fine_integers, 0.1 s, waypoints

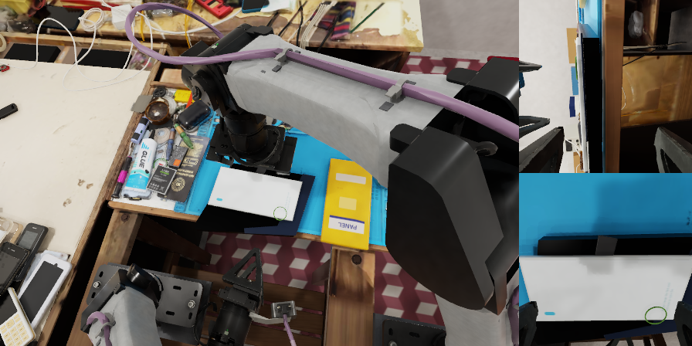R 253 95 88, -1 -1 -100, -6 -100 1, 90. L 90 72 7, 97 -16 -21, -21 0 -98, 61. Camera 39 12 558, 38 14 -91, 17 -98 -8
25276,9451,8848,31320,-941,-182,8960,8971,7161,724,-13010,14755,-12282,6101

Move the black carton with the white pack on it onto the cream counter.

25198,9497,8931,31329,-906,-185,8960,9039,7099,1337,-12350,14807,-12312,6092
